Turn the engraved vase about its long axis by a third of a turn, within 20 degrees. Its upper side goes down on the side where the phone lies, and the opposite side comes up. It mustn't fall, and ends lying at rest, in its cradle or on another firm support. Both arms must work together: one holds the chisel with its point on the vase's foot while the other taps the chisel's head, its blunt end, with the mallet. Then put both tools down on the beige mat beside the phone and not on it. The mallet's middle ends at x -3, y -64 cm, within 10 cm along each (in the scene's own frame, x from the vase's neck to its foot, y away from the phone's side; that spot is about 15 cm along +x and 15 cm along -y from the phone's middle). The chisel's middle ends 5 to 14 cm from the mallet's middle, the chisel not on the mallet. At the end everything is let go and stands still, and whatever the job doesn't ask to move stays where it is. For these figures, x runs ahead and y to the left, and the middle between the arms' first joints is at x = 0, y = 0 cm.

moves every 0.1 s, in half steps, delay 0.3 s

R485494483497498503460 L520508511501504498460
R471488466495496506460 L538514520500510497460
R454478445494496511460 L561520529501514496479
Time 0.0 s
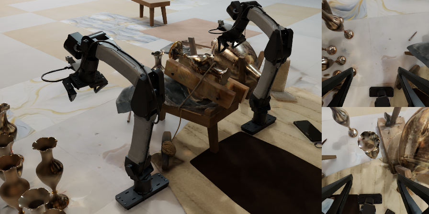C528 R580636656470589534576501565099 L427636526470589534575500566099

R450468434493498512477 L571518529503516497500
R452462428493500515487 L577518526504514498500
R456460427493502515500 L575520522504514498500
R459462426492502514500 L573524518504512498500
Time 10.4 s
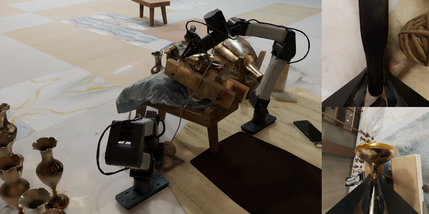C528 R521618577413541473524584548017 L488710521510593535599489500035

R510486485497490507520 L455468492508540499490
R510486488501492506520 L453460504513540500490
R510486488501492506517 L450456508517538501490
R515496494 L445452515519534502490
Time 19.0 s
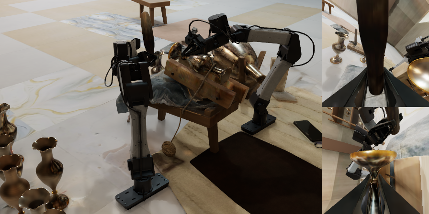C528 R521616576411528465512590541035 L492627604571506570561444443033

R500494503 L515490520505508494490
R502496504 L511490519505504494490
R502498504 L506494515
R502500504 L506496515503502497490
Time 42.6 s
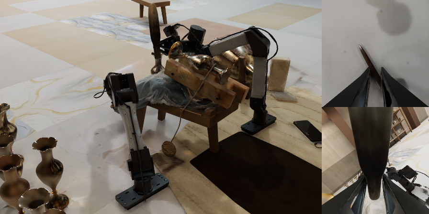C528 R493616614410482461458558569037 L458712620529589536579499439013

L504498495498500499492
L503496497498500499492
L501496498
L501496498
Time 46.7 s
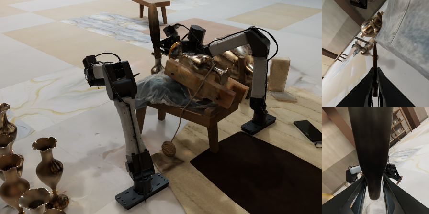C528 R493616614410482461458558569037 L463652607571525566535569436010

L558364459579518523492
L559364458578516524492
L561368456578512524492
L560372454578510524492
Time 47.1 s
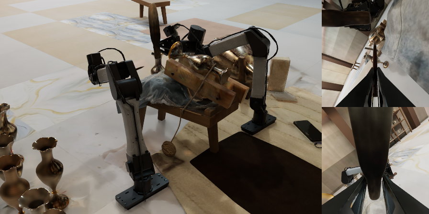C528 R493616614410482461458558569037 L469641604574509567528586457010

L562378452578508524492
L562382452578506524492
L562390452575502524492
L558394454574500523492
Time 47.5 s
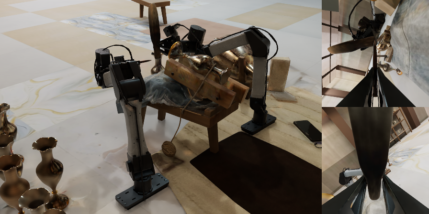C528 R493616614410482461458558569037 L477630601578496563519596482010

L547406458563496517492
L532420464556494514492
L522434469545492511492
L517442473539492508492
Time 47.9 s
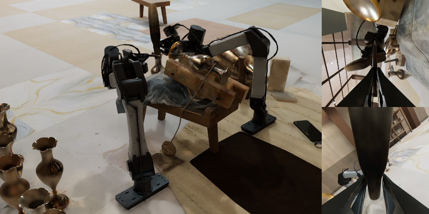C528 R493616614410482461458558569037 L487621598582488556510599507010

L511448473533492506492
L511450473532492505492
L514452473532492505492
L517452473532492505492
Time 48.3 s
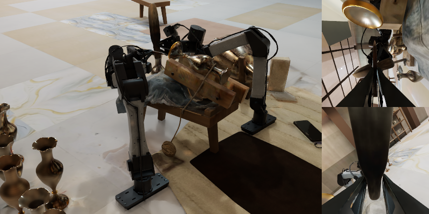C528 R493616614410482461458558569037 L490618597582484554506598518010

L513452474527492504492
L506452474526492503492
L502452476523492503492
L499454476522492502492
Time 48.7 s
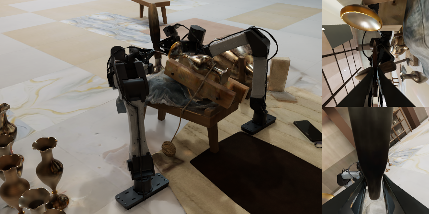C528 R493616614410482461458558569037 L492618596583483553505597523010

L500456477520492501492
L500456477520492501492
L499460479517494501492
L497474488513496500492
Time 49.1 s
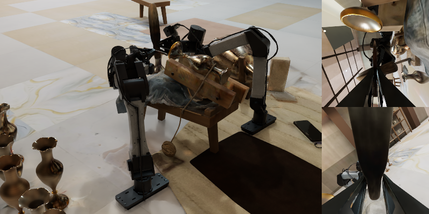C528 R493616614410482461458558569037 L492617596583482554504597526010

L497492497
L496504505
L498508506
L498510506494500498492
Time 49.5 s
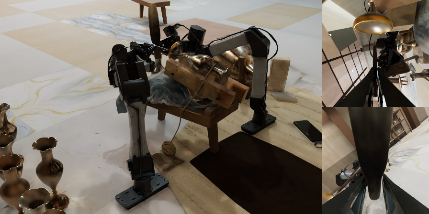C528 R493616614410482461458558569037 L493611593582478553502593536010

L498510506494500498492
L498510506494500498492
L498508506
L499508504
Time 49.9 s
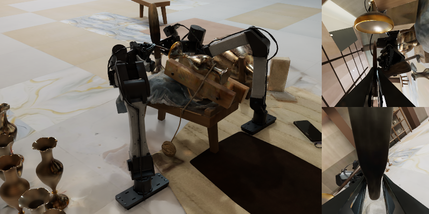C528 R493616614410482461458558569037 L493611593581477554502593536010

L499506504
L499506504
L499504504
hold
hold
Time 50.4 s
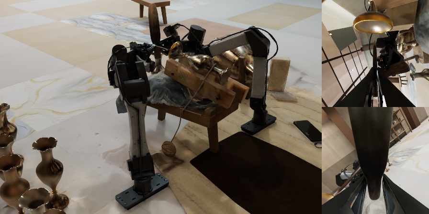C528 R493616614410482461458558569037 L493611593581478554503594534010

R496506502512500497490 L503502500
R492512507525502497490 L507500498
R488518508539504493490 L510500498
R487516510549504493490 L512498494
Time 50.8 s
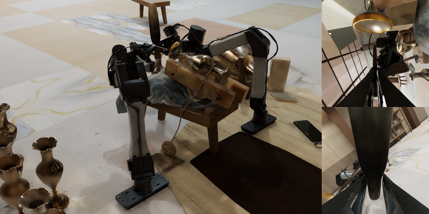C528 R493616614410482461458558570037 L492612593581478554503594533010

R487516510555502493490 L518494491
R488524511557502492490 L519490489505500504492
R488532511557502489490 L520486485507500503492
R487538510558502488490 L519480482509500505492
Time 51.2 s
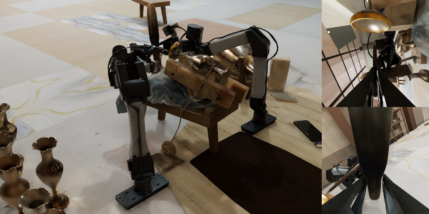C528 R491618615408492461462543582037 L493613594581479555505595530010

R486538512557502487490 L519476479511500506492
R483540515557504487490 L519472477512500504492
R480544515555504485490 L519474477512500504492
R477550515554504484490 L520476478512500504492
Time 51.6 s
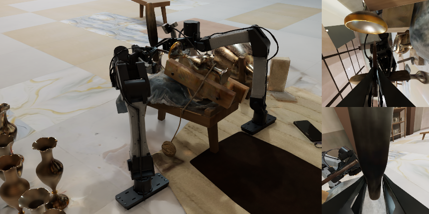C528 R490620616407505463464519592037 L495615594581479555505596528010

R475556516553504481490 L520476478511500506492
R472560513552502480490 L520476478511500506492
R472558509552502480490 L522474476511500506492
R475554508551502482490 L520474478512500504492
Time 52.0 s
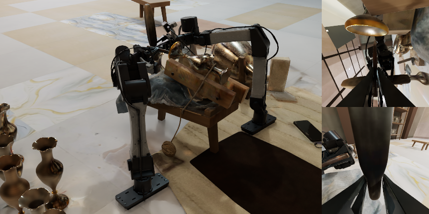C528 R489621620406516471470491595037 L497615594581479556505596528010

R481544505535500485490 L516476480512500504492
R482540503531498487490 L511478480512500504492
R482538503530498488490 L508478481511500506492
R482534501524498489490 L508478481511500506492
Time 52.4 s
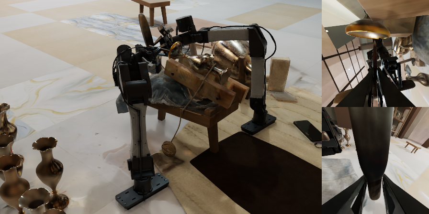C528 R487626621406529480471468590037 L499614593581479556505596529010

R487532494523498490490 L509476479512502504492
R491530492523498490490 L508478481512502504492
R495524491522498492490 L507486488507502503492
R499522489518498491490 L505496494
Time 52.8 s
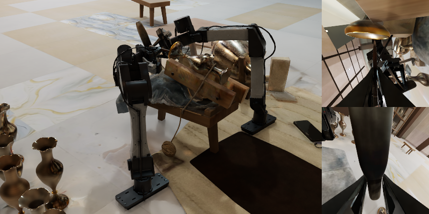C528 R486629623407535488471453584037 L499613592580479555504595531010

R499518489511498493490 L503500497
R500514487502496494490
R498510486498496496490
R500510484495496496490
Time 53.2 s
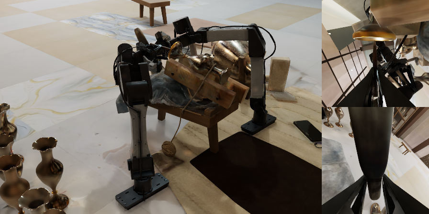C528 R486631623408538493471445578037 L499611591581478555503594533010

R498510483493494497490
R499508482493494497490
R498508483493494497490
R498506486493494497490
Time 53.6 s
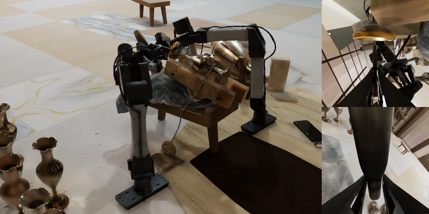C528 R486631624408538494471443577037 L499611591581478555503594533010

R499504489494496498490
R498502493
hold
hold
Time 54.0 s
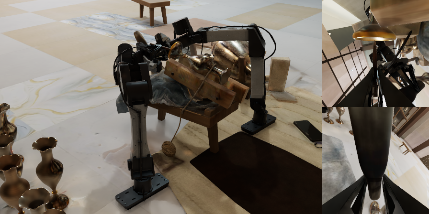C528 R486632622409540491469445578037 L499611591581478555503594533010

hold
hold
hold
hold
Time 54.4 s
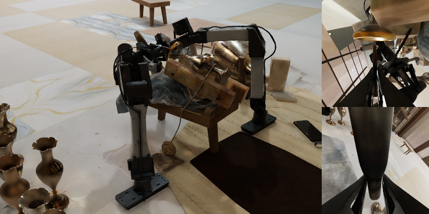C528 R486632621409540490468446578037 L499611591581478555503594534010

hold
hold
hold
hold
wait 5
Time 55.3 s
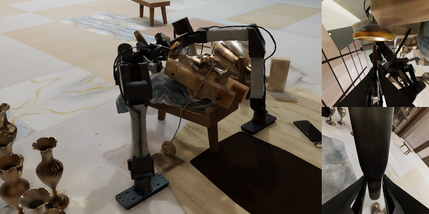C528 R486632621409540490468446578037 L499611591581478555503594534010

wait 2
R523504488505490509490
R544510474511480519490
R543508475511480519490
R532484482509486518490
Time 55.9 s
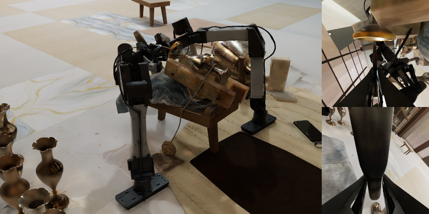C528 R486632621409539490468446578037 L499611591581478555503594534010

R489454507505502509490
R465456518497514497490 L502500501
R467460519495514496490
R480484515497512495490
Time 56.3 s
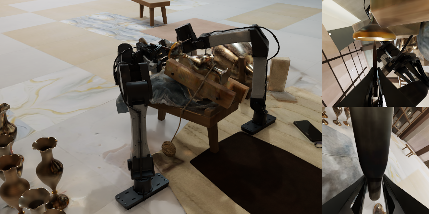C528 R490638619409538486465445576037 L499611591581478555503594534010

R529524495501498498490 L503500500
R558538482508484506490
R555528483508484509490
R538490487509486515490
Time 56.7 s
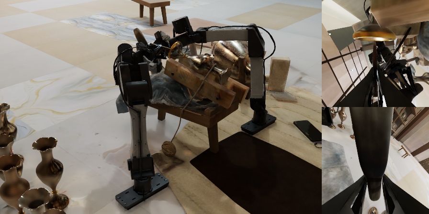C528 R485630620407536489469444577037 L499611591581478555503594534010

R492454507505502509490
R465456518497514497490
R466462517495516496490
R480486515495514493490
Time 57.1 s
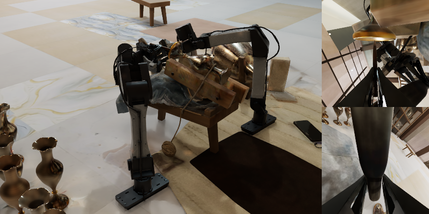C528 R490637619409538485465444575037 L499611591581478555503594533010

R524524499500500497490
R543534491503492503490
R552528486508486509490
R543496485509486515490
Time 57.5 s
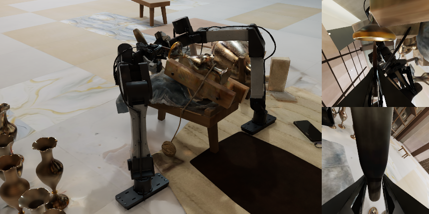C528 R485630620407536489469444576037 L499611591581478555503594533010

R527462496509490520490
R516456493511490519490
R507466498505498509490
R499474502502502504490
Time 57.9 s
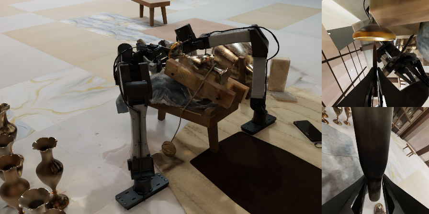C528 R490638619409538485465444575037 L499611591581478555503594533010

R493472505499504502490
R488474508498506499490
R485484509497508497490
R486500512493510492490
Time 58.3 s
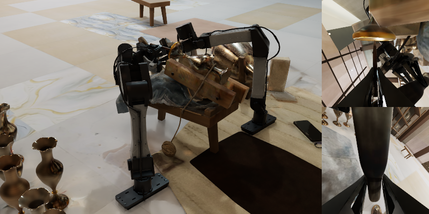C528 R489635619408536485466443574036 L499611591581478555503594533010

R487514513493512487490
R489516514493512487490
R496514512495510491490
R502512507497508495490
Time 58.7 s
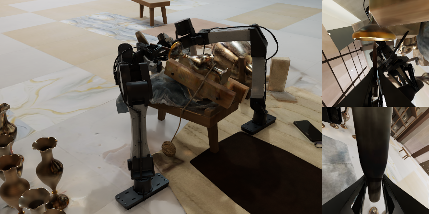C528 R486631620407536487468443576036 L499611591581478555503594533010

R503508505498506496490
R503508505498504496490
R503506505
R502506504
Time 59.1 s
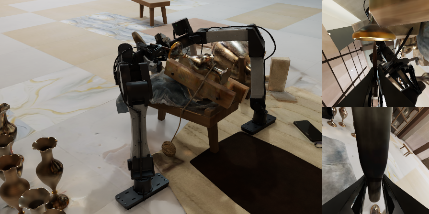C528 R485632620408538489468445577036 L499611591581478555503594533010

R502502504
hold
hold
hold
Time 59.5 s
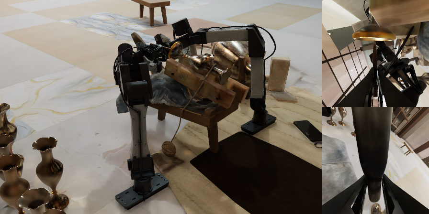C528 R486633621409539490468446578036 L499611591581478555503594533010

hold
R507494521498504499490
R514492540497506497490
R539490547494512495490
R561490552489516494490
R582492538486516492490
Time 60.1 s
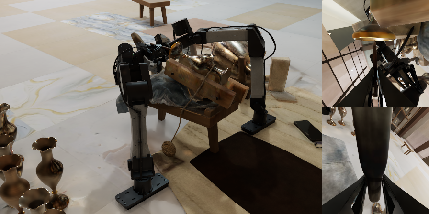C528 R487633623409541492469447579036 L499611591581478555503594533010

R599488523485516493490
R605488513485516493490 L485498509
R603496509485516493490 L468496518497500497492
R601508509483516492490 L464490532489502488492
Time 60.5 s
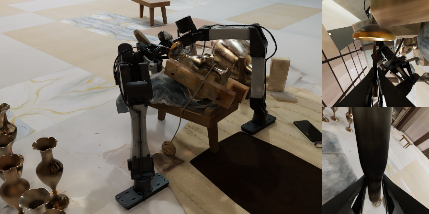C528 R495632631410544498475452584036 L499611591581478555503594533010

R601518509483516489490 L463486550481502479492
R601524509482518488490 L468490562471498472492
R599524505482516488490 L470492566466496465492
R600526500482516488490 L473492568462494462492
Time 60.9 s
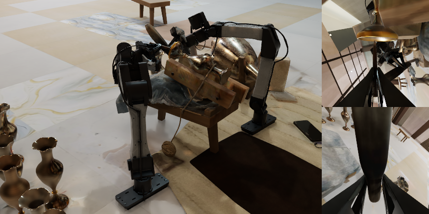C528 R510630634411546505483458589036 L499609591583478551506595531010

R599528498482516491490 L475490572460492457492
R599532495482516491490 L476490578458490456492
R597534491480516489490 L472492583459488455492
R594532491480516489490 L471494587458486453492
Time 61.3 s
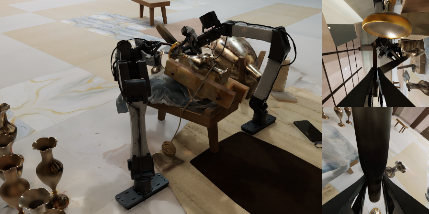C528 R525631637415551512492464593036 L499608596583477551517597516010

R596532490480516489490 L471496590458486453492
R596534490480518489490 L477496589458484453492
R597536488479518491490 L481496590459484452492
R594536488478516490490 L485498588459482452492
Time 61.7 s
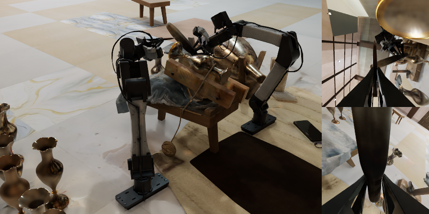C528 R542633639419555520504471596036 L501605603580472554534594498010

R592536487478516490490 L489502591459482452492
R590534487479516488490 L486504591459482455492
R589534485482514488490 L483504591459480455492
R588532483483514489490 L477506589461480459492
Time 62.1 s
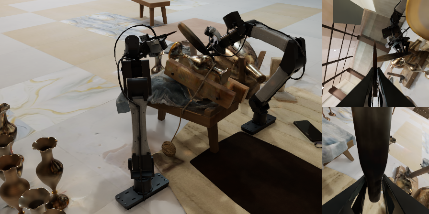C528 R555635641424559528517477596036 L505603609576469558548586484010

R586528482485512490490 L475506585463482460492
R583526480485512490490 L475508580468482464492
R580526480486512492490 L473512576471482466492
R578522476488512493490 L473514568476482473492
